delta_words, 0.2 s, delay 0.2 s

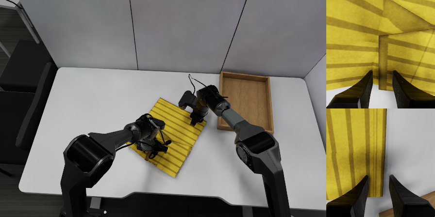R 151 932 487, -3 99 13, 50 -9 86, 33. L -50 931 332, -1 100 -1, 94 1 -33, 32. Camera 960, 0 87 49, 100 0 0

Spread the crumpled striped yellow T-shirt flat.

R right 4 down 12 away 1 cw 1 close 33 L down 2 tipaway 0 close 32
